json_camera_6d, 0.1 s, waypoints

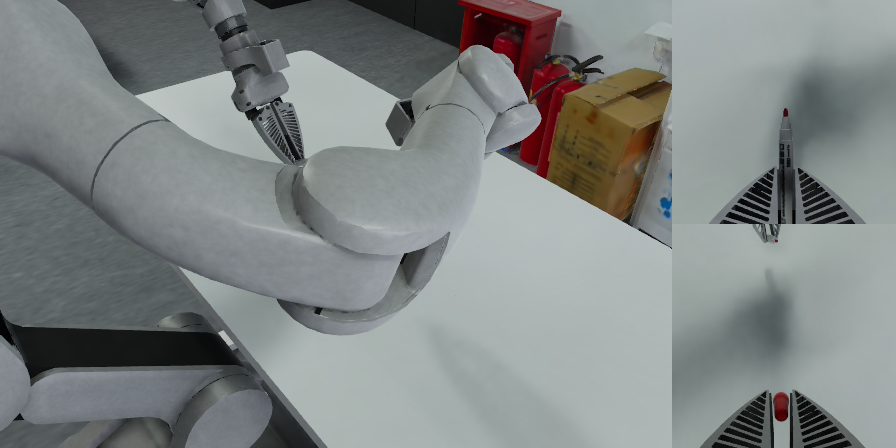R 76 -3 985, -26 37 89, 89 -27 37, 15. L -76 -119 1214, 42 89 16, -73 44 -53, 11. Camera 707, 0 -80 -59
{"right": {"position": [0.076, -0.003, 0.985], "rotation": [-0.379, -0.888, 0.261, 0.889, -0.271, 0.369], "gripper": 0.015}, "left": {"position": [-0.076, -0.119, 1.214], "rotation": [0.537, -0.109, -0.836, -0.730, 0.438, -0.525], "gripper": 0.011}}

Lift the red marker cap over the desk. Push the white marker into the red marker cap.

{"right": {"position": [0.046, -0.048, 1.013], "rotation": [-0.451, -0.889, 0.083, 0.818, -0.374, 0.437], "gripper": 0.000}, "left": {"position": [-0.056, -0.097, 1.168], "rotation": [0.487, -0.165, -0.858, -0.739, 0.447, -0.505], "gripper": 0.000}}
